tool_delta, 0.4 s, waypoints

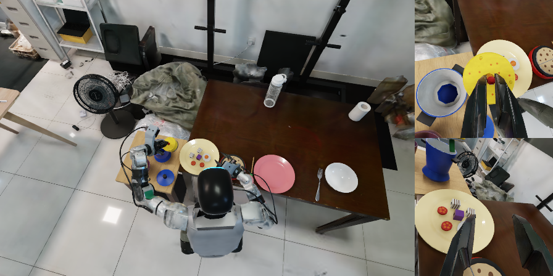R 55 999 455, -71 10 70, 59 -46 66, 43. L -207 938 507, 57 54 62, 81 -25 -53, 9. Camera 1163, 0 87 49, 100 0 0

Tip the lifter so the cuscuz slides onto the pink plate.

R543480508514535455499 L495589515452536483491
